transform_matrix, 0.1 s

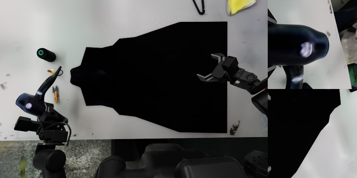R 407 -187 266, 42 52 -74, 83 -55 9, 106. L 170 580 171, 38 54 -75, 87 -47 10, 73. Camera 287 202 968, 0 -9 -100, 2 -100 9
right matrix: 0.359 0.832 0.424 0.407 0.657 -0.548 0.518 -0.187 0.662 0.093 -0.743 0.266; gripper: 0.106
left matrix: 0.297 0.875 0.383 0.170 0.693 -0.474 0.544 0.580 0.657 0.104 -0.746 0.171; gripper: 0.073

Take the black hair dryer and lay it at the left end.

right matrix: 0.360 0.832 0.422 0.407 0.657 -0.547 0.519 -0.187 0.663 0.091 -0.743 0.266
left matrix: 0.256 0.911 0.323 0.154 0.700 -0.405 0.588 0.607 0.666 0.076 -0.742 0.166; gripper: 0.032
